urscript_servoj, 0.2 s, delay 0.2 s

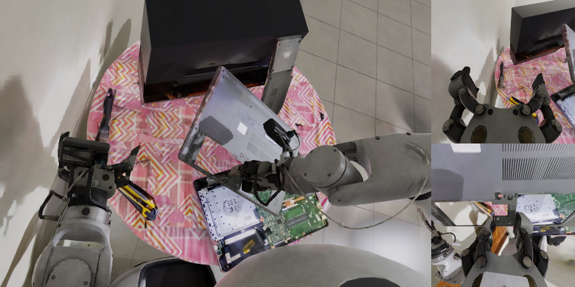R joints -152 53 132 -129 101 22 -24, 303 -57 151, 24 39 -89, -35 -82 -46, 41. L joints 126 -66 -91 -136 72 8 -12, 362 247 234, 96 -14 -24, -15 -99 -3, 121. Camera 138 225 862, 31 -29 -90, -10 -96 28
servoj([-2.6583, 0.9333, 2.3003, -2.2458, 1.7668, 0.3899, -0.4207]) # right
rq_move(168) # right
servoj([2.1982, -1.1434, -1.5841, -2.3729, 1.2654, 0.1373, -0.2053]) # left
rq_move(0) # left

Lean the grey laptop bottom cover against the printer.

servoj([-2.7339, 0.9561, 2.3992, -2.1973, 1.8625, 0.2487, -0.5619]) # right
rq_move(255) # right
